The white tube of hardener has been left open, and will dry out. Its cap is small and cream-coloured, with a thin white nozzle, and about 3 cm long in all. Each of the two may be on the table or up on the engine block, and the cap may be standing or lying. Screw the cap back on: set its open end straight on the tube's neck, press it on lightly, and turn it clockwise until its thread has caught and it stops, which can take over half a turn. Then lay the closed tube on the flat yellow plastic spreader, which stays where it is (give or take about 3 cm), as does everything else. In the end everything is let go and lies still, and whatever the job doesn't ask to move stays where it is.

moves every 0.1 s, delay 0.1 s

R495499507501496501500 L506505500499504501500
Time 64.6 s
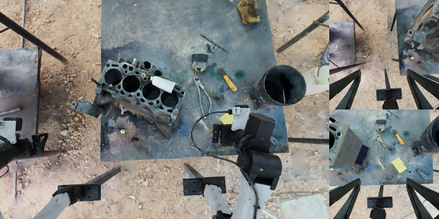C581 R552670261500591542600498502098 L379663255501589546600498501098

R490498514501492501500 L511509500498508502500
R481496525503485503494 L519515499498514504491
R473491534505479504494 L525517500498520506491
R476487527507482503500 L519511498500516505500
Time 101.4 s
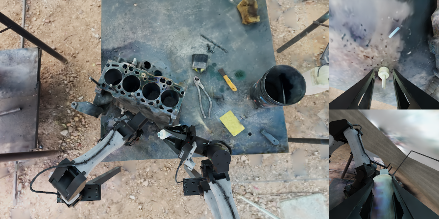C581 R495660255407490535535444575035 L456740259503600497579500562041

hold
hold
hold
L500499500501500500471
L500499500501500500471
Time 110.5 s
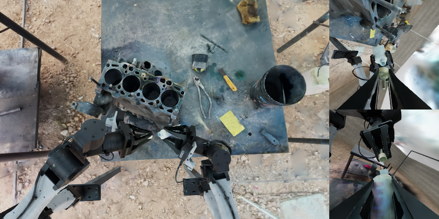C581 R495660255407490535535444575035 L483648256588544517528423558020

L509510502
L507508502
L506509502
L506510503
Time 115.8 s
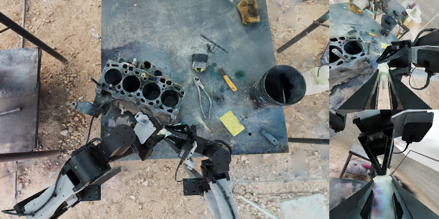C581 R495661256408489537536444574035 L495649256573563526556466424021

L500500500513510504490
L500499500510509503490
L500500500509508503490
L500500500509507503490
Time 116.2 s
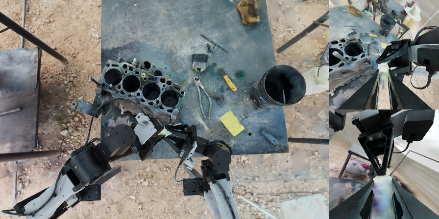C581 R495660256408489538537443573035 L495649256574563526554469421021

L500500500508507503490
L499500500505504502514
L499499500501501500514
L498498499500500499519
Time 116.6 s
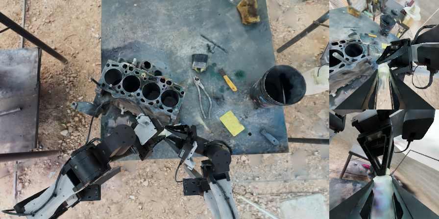C581 R495660254407490535535446577035 L496650256573563525552472419033

R502501504502502499490 L492492500499498498511
R502502506503503499490 L484484499500497498509
R502501506503503499490 L477478497500497498505
R502501506503503499490 L467468494500497497500
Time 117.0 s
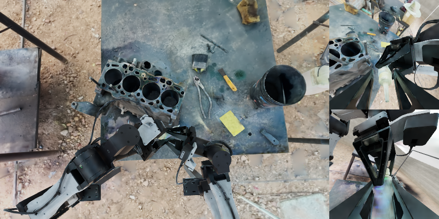C581 R495660254406490534534446577035 L496652255572566523552471419047

R502501506502503499490 L461456491502497495500
R502501506501503500490 L455448489503498494500
R502500505 L454440490506497492500
R501500503 L463445493507497491500
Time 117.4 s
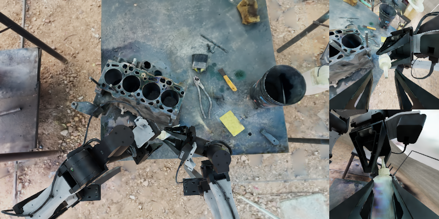C581 R495661254407490535534445576035 L490650252569569520553470421048

L472455495507497492500
L479467498505498493500
L481473500504497495500
L481474501504497495500
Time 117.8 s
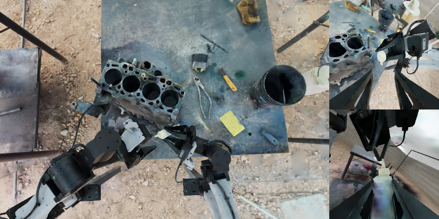C581 R495661255407490536535445576035 L486644250572566521551470420048

L481473501504497495500
L484476500504497495500
L489481497503499496500
L495489497
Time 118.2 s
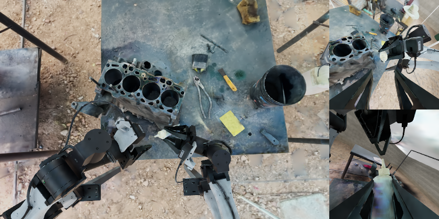C581 R495661255407490536535445576035 L482638250574563525552471420048

L499499501
L501505502
L501506502
L502506502
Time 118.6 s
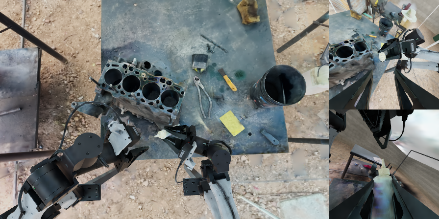C581 R495661255407490536535445576035 L481636250575561526552471420048

L502505502
L502505502
L502505502
L502505502
L502505502
L502505502
L502504502
L502504501
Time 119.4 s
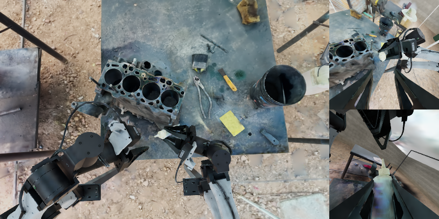C581 R495661255407490536535445576035 L481637250574562525552470420048

L501502500
hold
hold
L505506502
L511511504499501500500
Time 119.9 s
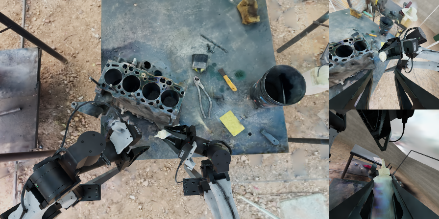C581 R495661255407490536535445576035 L482637250574562525552470420048

L517515505499501500494
L520515505499501500494
L519517504
L518516502498500501495
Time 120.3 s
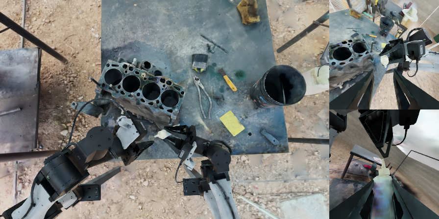C581 R495661255407490536535445576035 L486642254574562525552470420042

L516513499
L514510499
L511509500
L511509500
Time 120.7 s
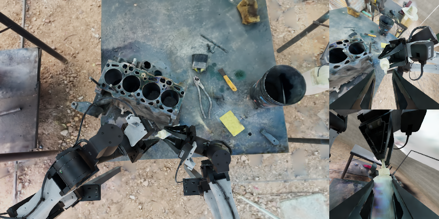C581 R495661255407490536535445576035 L489645255575562524551470419038

L511509500
L510509500
L509508500499499501495
L509508500499499501495
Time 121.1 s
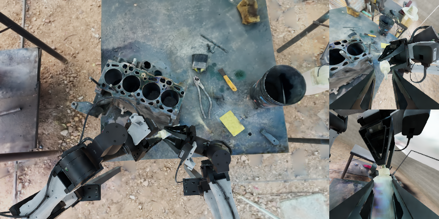C581 R495661255407490536535445576035 L491646255575562524551470419037

L508506499
L507504498
L505503497
L505502497
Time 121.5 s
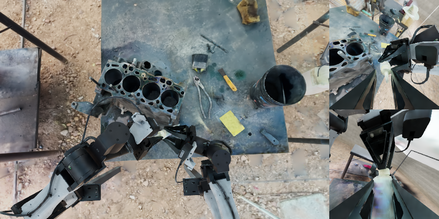C581 R495661255407490536535445576035 L492647256574563524551470420033

L505502498
L505502498
L504502499
L502501500
hold
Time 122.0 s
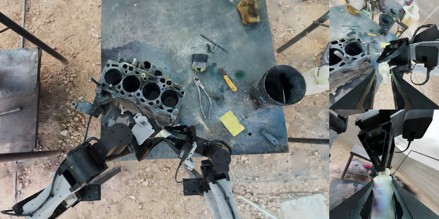C581 R495661255407490536535445576035 L493648255574563524552470420033

hold
hold
hold
L500500499500500500466
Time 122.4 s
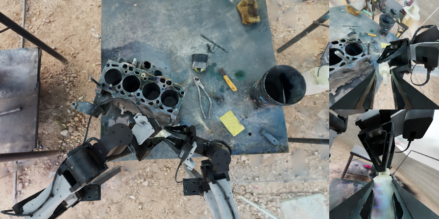C581 R495661255407490536535445576035 L493648256574563524552470420033

L500500499500500500466
L499500500500500500480
L499500500500500500480
L499500500500500500480
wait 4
L500500500507505502490
L501501500513510504490
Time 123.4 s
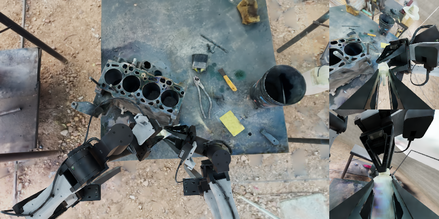C581 R495661255407490536535445576035 L494648255574563524552470420021

L500501500512509504490
L499501499510508504490
L499501498508507504490
L499501498508507504490
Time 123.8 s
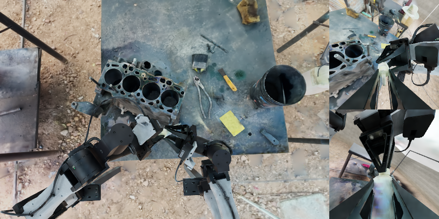C581 R495661256408489538536443574035 L494648256574562525550473418021

L499501498508507504490
L499501498508507504490
L499501498507507504490
L499500498507506503490
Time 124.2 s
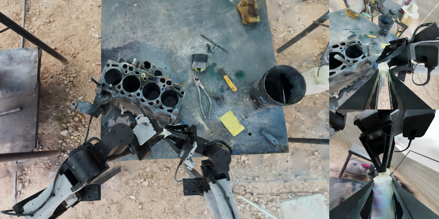C581 R495661256408489537536443574035 L494648256574562525549475416021

L499500499506505502490
L499500499505504502490
L499500499504504502490
L499500499502502501490
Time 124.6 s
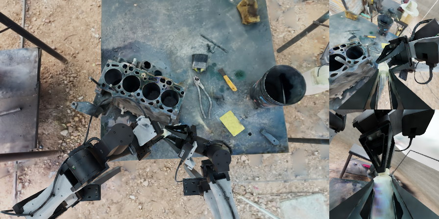C581 R495661256408490537536445575035 L494648255574563525546480414021

hold
hold
hold
L500498500497498498514
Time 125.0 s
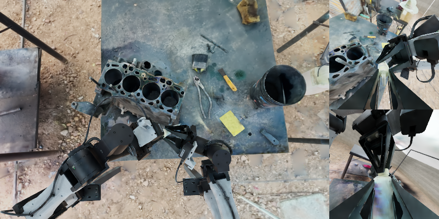C581 R495661255408490537536446576034 L494648255574563524545481413021

L500498501496496497514
L499497500496496497521
R501499501504502499490 L498493500495496496511
R501499502505502498490 L492485498496496496509
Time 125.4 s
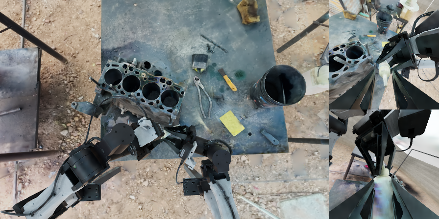C581 R495661255407490535535448578034 L494650255573565524544482412041

R501499502505502498490 L485479496496495495505
R510507507502506498490 L479467494498496493500
R520514512499509497490 L471455492499496492500
R529523515496513497490 L468448491500495490500
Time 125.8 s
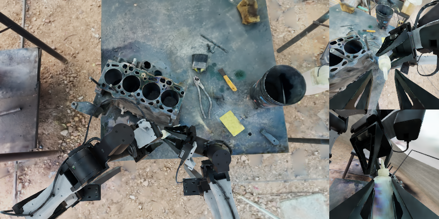C581 R497661256408491538537445575034 L489652252568570520545481413048

R534532516494514497490 L469446490501495488500
R534536514493514497490 L471452488501496489500
R524528509494509497490 L479462492500496490500
R524528506494509498490 L481467493499496491500
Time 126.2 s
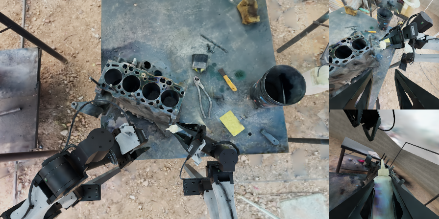C581 R506668260414495551546448572034 L481643249570568522545482413048

R529530506494511498490 L480471491498496492500
R534536506492513498490 L477470490499496491500
R525527504494509499490 L481469492500496490500
R524527503494508499490 L486473493499496491500
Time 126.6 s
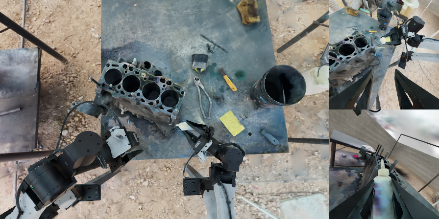C581 R516676263423501563555452568034 L476638247571566523545482412048

R528530503492510499490 L493483496497496493500
R533535503491512499490 L497488500496496494500
R535532507491512499490 L498487501496496494500
R535530510490512499490 L498487501497496493500
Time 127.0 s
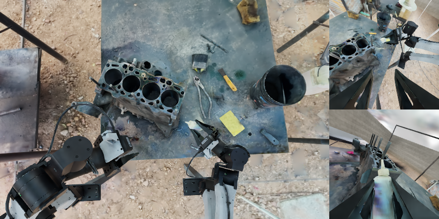C581 R526684265432507573564457564034 L474637245572566523545482412048

R533528512490511499490 L499488501497496494500
R533525516490510498490 L499491500497497495500
R534520520490510497490 L498494499498498497500
R537514524491510496490 L498494499
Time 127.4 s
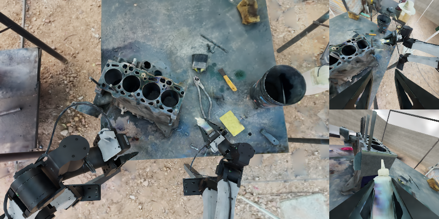C581 R536694269440519578571468562034 L474635246574564523546478414048

R528505518496508495490 L498494499
R529509516495507495490 L499495499
R532514516493507495490 L499496499
R539519520491509495490
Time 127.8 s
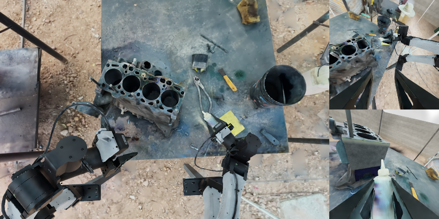C581 R544698274447528580575473560034 L473634246574563524546477414048

R530513515494506495490
R530514512493506495490
R533517511492505495490
R539523513489506495490
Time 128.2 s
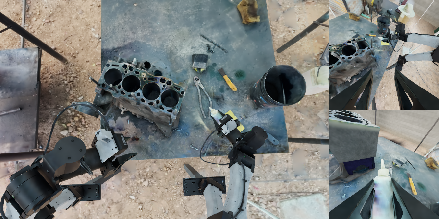C581 R553704278453539579578478558034 L473633246574562524546477414048

R530517510493504495490
R530518507493503495490
R532521504491503496490
R538528504489503497490
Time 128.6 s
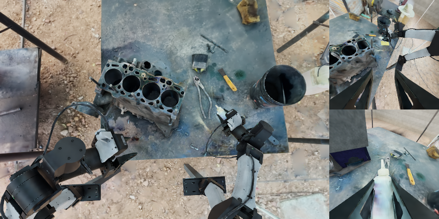C581 R560710280457549576580482557034 L473633246575562524546477414048

R529520503493502497490
R528521501493501497490
R528524498491500498490
R534531497488501499490
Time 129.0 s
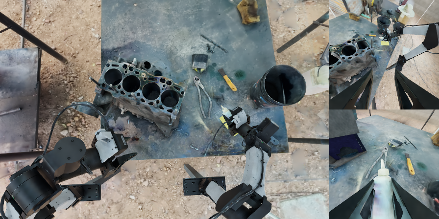C581 R568717280459559570581489557034 L473633246575562524546477414048

R525524497492500498490
R523525496494499498490
R521528494493499499490
R522532494492499501490
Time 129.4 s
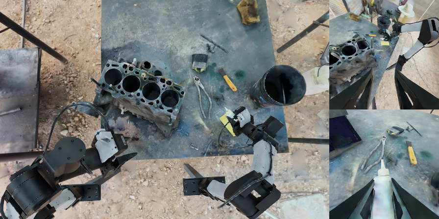C581 R577727278460567562581495558034 L473633246575562524546477414048

R516531494494499501490
R511526497
R507523497
R506520498
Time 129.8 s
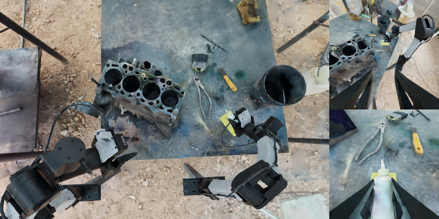C581 R580735277459571558581498559034 L473633246575562524546478414048

R504519495
R501519494498501503490
R499519493498501503490
R498519493498501504490
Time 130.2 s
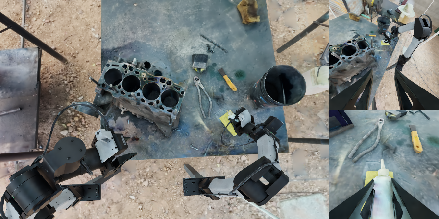C581 R581738278460571559581496559034 L473633246574562524546478414048

R497517492498501504490
R497517492498501504490
R497517492498501504490
R496517491497501504490
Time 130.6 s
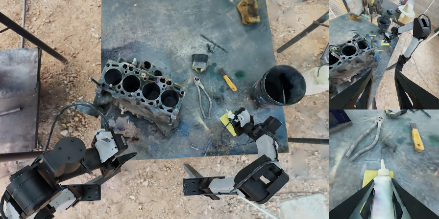C581 R582740279461571559581495559034 L473633246574562524546478414048

R496517491497501505490
R496517491497501505490
R496516491497501505490
R496516491497501505490
R496516491497501505490
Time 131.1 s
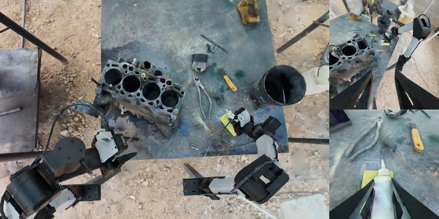C581 R582740279461570559581495559034 L473633246574562524546478414048

R496514490497500504490
R496510492497500503490
R496508493497500501490
R497508494497500501490
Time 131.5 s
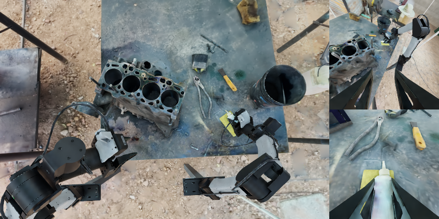C581 R582742278459569560581498559033 L473633246574562524546478414048

R497509494496500501490
R497509494496500500490
R498508495496500500490
R499505497498500500514
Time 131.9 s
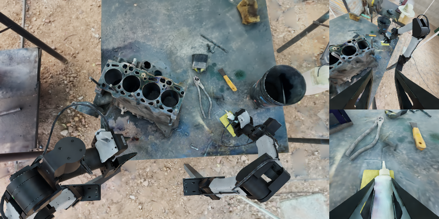C581 R581742278458568560581498559033 L473633246574562524546478414048

R500502499499500500506
R500502499499500500519
R502497501500500499514
R502497501500500499509
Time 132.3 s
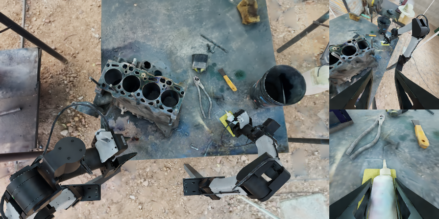C581 R581743277457568559581499559052 L473633246574562524546478414048

R502497501
R502497502
R502497502
R502495502500500499512
R502493502500500499512
